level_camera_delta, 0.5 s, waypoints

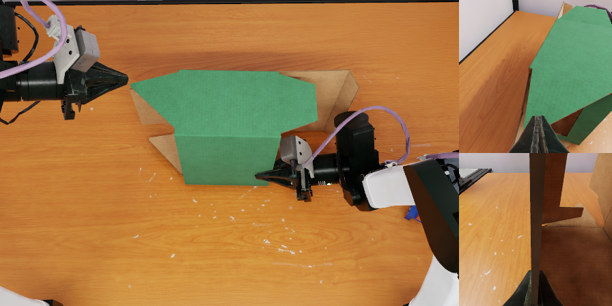R 45 785 294, -98 22 1, 1 2 100, 3. L -183 593 381, 87 42 27, 32 -3 -95, 0. Camera 850, -2 92 40, 100 2 0

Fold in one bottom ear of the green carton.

R500500500500500500497 L522495503503498501500
